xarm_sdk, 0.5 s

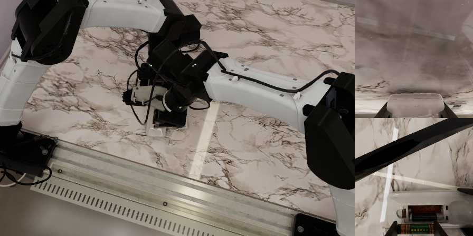R 165 67 46, -13 37 -92, 98 19 -6, 41. L 232 92 14, -44 -11 -89, 23 -97 0, 51. Camera -101 -39 701, 39 9 -92, 28 -96 2
right.set_servo_cartesian([164.9, 67.2, 46.0, -176.3, -22.7, 99.3])
right.set_gripper_position(370)
left.set_servo_cartesian([232.0, 91.7, 14.5, 179.9, 27.1, 13.3])
left.set_gripper_position(463)

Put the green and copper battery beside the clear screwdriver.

right.set_servo_cartesian([172.6, 81.5, 59.3, -178.6, -26.6, 100.3])
right.set_gripper_position(332)
left.set_servo_cartesian([232.3, 93.5, 9.6, 180.6, 26.2, 12.6])
left.set_gripper_position(271)
